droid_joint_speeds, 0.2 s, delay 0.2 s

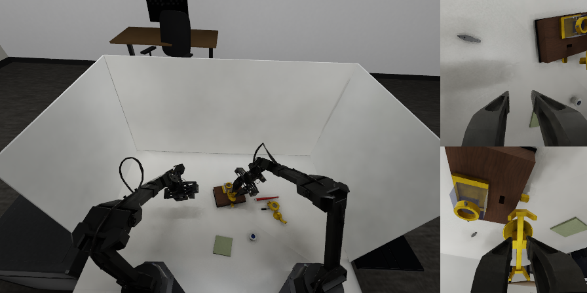R joints 20 27 6 35 61 65, 374 -34 117, -19 49 -85, -90 -44 -6, 18. L joints -8 0 37 -28 41 10, 334 177 148, 19 -34 -92, 0 -94 35, 27. Camera -114 69 943, 70 -3 -72, -1 -100 3

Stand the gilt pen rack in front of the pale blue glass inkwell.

[0.29, 0.06, -0.20, -0.73, 0.05, 0.98, 0.93, 0.00, -0.01, -0.01, 0.00, 0.00, 0.00, 0.62]
